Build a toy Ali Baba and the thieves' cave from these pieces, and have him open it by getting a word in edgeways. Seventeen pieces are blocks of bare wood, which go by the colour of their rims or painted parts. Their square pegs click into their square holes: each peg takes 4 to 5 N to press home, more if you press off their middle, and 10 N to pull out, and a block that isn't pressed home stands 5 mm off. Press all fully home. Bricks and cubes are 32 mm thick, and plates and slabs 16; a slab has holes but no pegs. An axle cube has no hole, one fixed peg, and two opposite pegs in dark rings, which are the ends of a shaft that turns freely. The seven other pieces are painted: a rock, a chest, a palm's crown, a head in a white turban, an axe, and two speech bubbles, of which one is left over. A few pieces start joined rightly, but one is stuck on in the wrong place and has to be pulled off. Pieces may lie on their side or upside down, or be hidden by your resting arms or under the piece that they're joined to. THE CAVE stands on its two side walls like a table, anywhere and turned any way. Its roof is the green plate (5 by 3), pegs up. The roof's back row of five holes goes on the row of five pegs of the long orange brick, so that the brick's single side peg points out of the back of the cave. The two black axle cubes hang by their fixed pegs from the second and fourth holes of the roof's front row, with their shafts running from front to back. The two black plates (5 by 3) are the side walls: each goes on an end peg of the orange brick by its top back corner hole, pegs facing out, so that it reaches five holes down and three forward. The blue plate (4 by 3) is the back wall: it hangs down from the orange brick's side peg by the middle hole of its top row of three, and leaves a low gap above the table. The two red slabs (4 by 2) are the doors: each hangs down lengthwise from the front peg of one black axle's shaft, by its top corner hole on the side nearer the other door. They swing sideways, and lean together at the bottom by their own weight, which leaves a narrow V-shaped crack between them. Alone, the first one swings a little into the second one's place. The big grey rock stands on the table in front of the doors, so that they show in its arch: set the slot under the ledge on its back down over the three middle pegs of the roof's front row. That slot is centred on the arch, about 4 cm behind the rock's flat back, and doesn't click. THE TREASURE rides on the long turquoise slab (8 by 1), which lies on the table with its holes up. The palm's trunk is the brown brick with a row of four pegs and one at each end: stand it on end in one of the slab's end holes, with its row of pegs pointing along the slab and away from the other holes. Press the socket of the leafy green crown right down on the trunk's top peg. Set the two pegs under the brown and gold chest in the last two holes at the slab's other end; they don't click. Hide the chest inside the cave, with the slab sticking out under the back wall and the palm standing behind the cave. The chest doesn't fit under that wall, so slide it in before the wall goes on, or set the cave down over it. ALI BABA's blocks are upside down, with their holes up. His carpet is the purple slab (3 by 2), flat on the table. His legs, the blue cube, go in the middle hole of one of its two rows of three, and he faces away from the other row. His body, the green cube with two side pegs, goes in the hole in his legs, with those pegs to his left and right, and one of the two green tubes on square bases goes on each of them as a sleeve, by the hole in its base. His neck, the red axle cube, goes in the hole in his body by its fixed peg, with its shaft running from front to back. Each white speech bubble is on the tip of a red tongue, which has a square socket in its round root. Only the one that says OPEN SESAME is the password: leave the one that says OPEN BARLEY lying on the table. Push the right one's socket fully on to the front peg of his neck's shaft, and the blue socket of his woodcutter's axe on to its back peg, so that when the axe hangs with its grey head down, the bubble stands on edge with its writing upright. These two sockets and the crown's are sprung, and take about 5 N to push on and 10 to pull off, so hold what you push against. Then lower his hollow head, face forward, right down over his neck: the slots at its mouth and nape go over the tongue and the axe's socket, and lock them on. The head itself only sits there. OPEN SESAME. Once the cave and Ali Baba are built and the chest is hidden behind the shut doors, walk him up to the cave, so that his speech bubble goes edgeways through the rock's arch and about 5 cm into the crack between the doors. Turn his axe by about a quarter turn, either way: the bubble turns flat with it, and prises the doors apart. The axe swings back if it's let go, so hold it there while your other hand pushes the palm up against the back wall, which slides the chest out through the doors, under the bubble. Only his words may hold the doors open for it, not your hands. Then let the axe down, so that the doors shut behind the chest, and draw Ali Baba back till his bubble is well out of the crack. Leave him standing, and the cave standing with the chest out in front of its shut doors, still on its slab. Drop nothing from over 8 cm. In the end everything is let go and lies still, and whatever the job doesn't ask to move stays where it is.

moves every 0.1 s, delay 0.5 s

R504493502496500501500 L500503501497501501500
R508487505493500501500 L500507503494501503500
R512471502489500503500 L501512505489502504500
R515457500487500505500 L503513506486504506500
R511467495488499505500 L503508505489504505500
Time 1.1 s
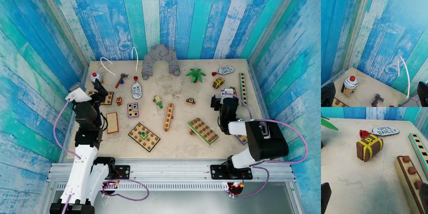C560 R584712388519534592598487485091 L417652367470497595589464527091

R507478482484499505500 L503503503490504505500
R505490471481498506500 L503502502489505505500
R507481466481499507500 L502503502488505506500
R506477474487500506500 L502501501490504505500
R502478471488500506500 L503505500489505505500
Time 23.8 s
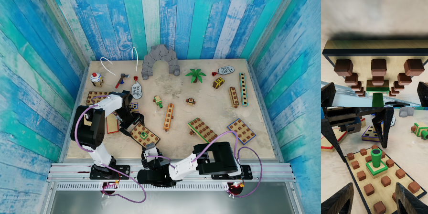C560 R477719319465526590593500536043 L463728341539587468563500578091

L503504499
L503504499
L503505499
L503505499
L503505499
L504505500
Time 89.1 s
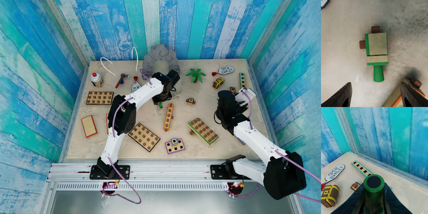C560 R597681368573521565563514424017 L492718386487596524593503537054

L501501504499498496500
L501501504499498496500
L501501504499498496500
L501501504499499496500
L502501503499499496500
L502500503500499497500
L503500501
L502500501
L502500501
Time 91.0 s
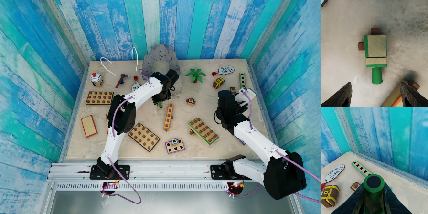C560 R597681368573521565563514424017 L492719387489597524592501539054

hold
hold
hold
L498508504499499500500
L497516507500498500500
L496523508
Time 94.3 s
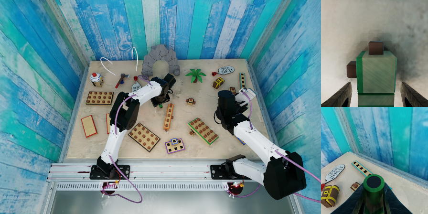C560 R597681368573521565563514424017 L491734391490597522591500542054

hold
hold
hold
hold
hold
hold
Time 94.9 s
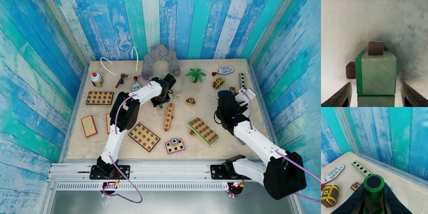C560 R597681368573521565563514424017 L491734391490597522591500542054

hold
L500499500
hold
L500498501
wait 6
L501498501
L501498501
L501498501
L501498502
L501498501
L501498501
L501498501
L501498501
L501498501
L501498501
L501498501
L501498501
L501498501
L501498501
L501498501
L501498501
L501498501
L501498501
hold
hold
L500500500501500501460
L500500500501500501460
L500500500501500501464
L500500500501500501470
L500500500501500501470
L499500500500500501470
hold
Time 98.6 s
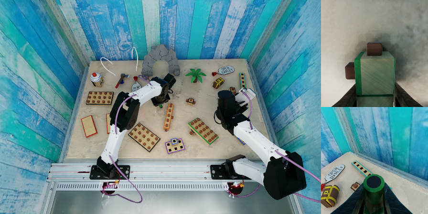C560 R597681368573521565563514424017 L491734391490597523591500541033

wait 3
R495501505500497502490 L500490500
R491503511501494504490 L499480500
R483505521501489507490 L497470498
R477506528502486510490 L493464494498500501490
R471508535503483513490 L484461485497504498490
R467508537504481515490 L477457479496507494490
R472507530504484513490 L477461479496507493490
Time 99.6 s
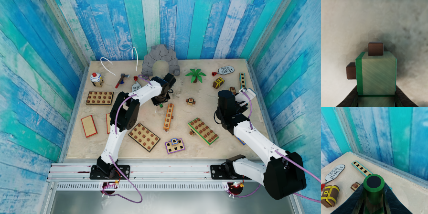C560 R597681368573521565564514424017 L492732392491597524591499541031

R472505528504485513490 L477459476497509491490
R471503527504485514490 L480463471497511490490
R469503529504484514490 L480465464496513489490
R468503529504484515490 L482462464498514487490
R467504527503484514490 L483461463500515486490
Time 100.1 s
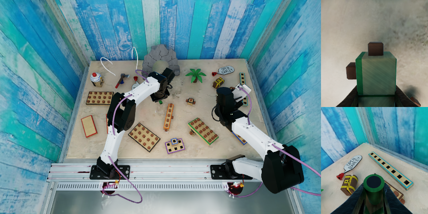C560 R589684378557528577574523437017 L489720392496597524592495538031

R466503527503483515490 L485462461501515485490
R474501520503487512490 L492473469500512489490
R473501520503487512490 L495476468501513489490
R470500521503486513490 L495477463501514488490
R466500523504485514490 L492475456501515487490
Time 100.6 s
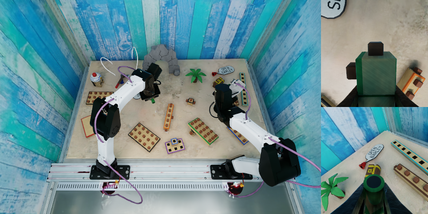C560 R581686386542533585579533448017 L481708384508597523595486529031

R463500523504483515490 L494468455504515484490
R461499523504482515490 L497469453504517484490
R463497521503483515490 L500476454503516485490
R459496521503481516490 L505479454503518484490
R455496521503479518490 L509480452502520483490
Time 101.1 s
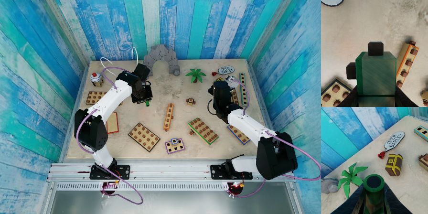C560 R571688393523537590581544461017 L475697372524594523595472514031

R463497517503483514490 L509485462501516486490
R461497515502481515490 L516486468501517484490
R458495514503480516490 L521488471501519483490
R452493515502477518490 L528491479500521480490
R449494514502475519490 L534489489501523477490
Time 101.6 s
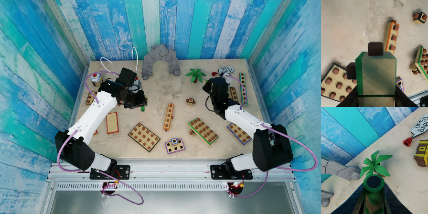C560 R561689399502539592580555475017 L474687360541588524591458498031

R449493510501474519490 L539493504502523475490
R449492507501473519490 L542500516502523474490
R452492503501473518490 L540505525503521474490
R454492501501474518490 L537502529506520473490
R464492499501479514490 L529495523508516476490
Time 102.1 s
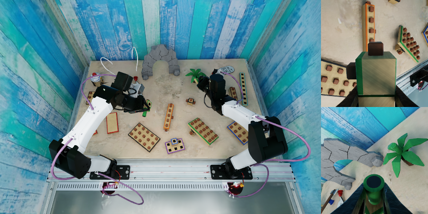C560 R546690404474538589573568492017 L480682351561578514579443479031

R464492497501478514490 L526494525509515475490
R464491496501476515490 L524495527510515474490
R470492497501480512490 L519494522509512478490
R470494493500479512490 L515498520508511478490
R470493490499478512490 L513497517508510478490
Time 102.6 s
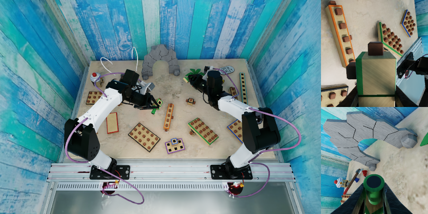C560 R532691406446533577559580507017 L492692360576564496560426469031

R475493492500481511490 L511494514507509481490
R476496490499480511490 L508496513507508482490
R477497489499480510490 L507493512508507482490
R481497491500483509490 L506490509507506484490
R482497490500483508490 L505492508506506485490
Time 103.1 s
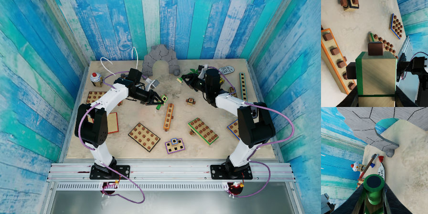C560 R524690405429527565548586516017 L497697369585551491544419461031

R483497488499483508490 L504493506505506486490
R486497491500485507490 L503491504505505487490
R488499490499486506490 L502489502504504489490
R489501490499487506490 L502486499504504490490
R490501491500489505490 L503487498503504491490
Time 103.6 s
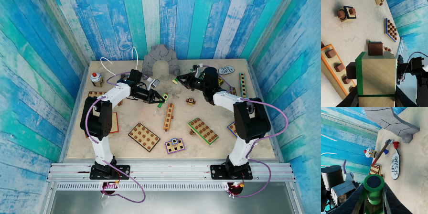C560 R517690403416521551536591521017 L498701374590542488533416456031

R491502491500491504490 L502488498502503492490
R491503490500493503490 L502488498502503492490
R491504489500494502490 L502488498502503492490
R491506489500495502490 L502488498501503492490
R493507490499496502490 L502488498501503492490
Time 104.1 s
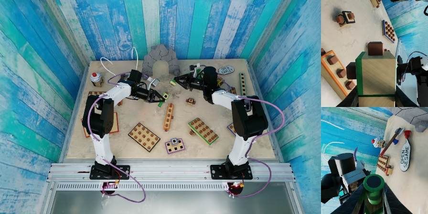C560 R513689400409516539527593524017 L499703376592538487528416453031

R493507489499496501490 L502488498501503492490
R493509489498496501490 L502489498501503492490
R493509490498495501490 L502489498501503492490
R493508490498495501490 L502490498501503493490
R493508490499496501490 L501491498501502494490
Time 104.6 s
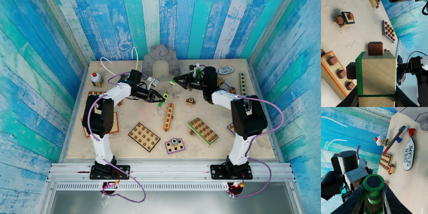C560 R513688400409514538525593526017 L499702376592538488528416453031

R493508490498495501490 L501492498501502494490
R493508490498496501490 L501492498501502494490
R493508490498495501490 L501492498501502495490
R493508490498495501490 L501492498500502495490
R493508490498495501490 L501492497500502495490
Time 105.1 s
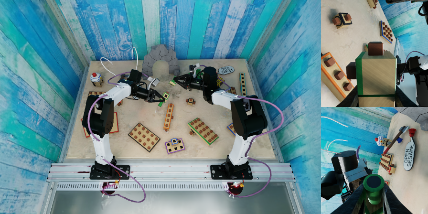C560 R513688400409514538525593526017 L499702376592536487526416452031

R493508490498495501490 L501492498500502495490
R493508490498495501490 L501492497500502495490
R494509490498496500490 L501492497500502495490
R494508492498497500490 L500492497500502495490
R496506495 L500492497500502495490
R498504498 L501492498500502495490
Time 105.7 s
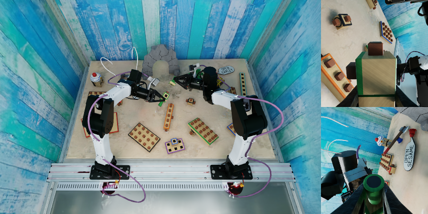C560 R513688400408514538525593526017 L499701376593536487526416452031

R499504498 L501492497500502495490
R499504498 L501492497500502495490
R499504499 L501492497500502495490
R499504499 L501492497500502495490
R499504499 L500492498500502495490
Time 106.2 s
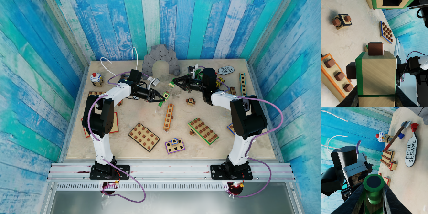C560 R512689398407514535524594526017 L499701376593536487525416452031

R499504499 L500493498500502495490
R499504499 L500495499500501497490
R499504499 L500496499
R499504499 L501497499
R499503499 L501497499
R499502499 L500497499
L500497499
L500497499
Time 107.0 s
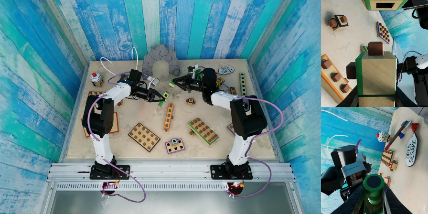C560 R511689398407514535523594526017 L499700376593533486523415452031

L500497499
L500497499
L500498499
L500498499
hold
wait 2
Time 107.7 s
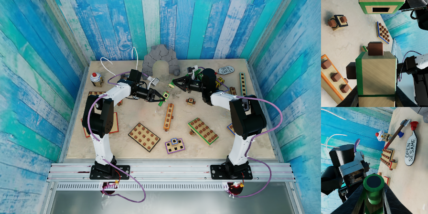C560 R511690397407514534523594525017 L499700375594533486522415452031

R499501498500501501490
R498503495499502502490
R497503494
R497500495500503502490
R499495500502503501490
R500494501502504501490
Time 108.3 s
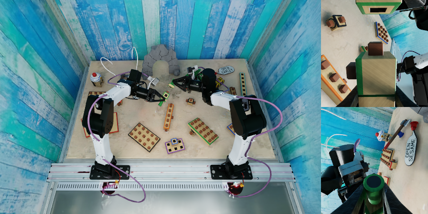C560 R511690397407514534523594525017 L499700375594532486521415452031

R500493502502504501490
R500494501502504500490
R500493501503504500490
R501492503503504500490
R502491503503504500490
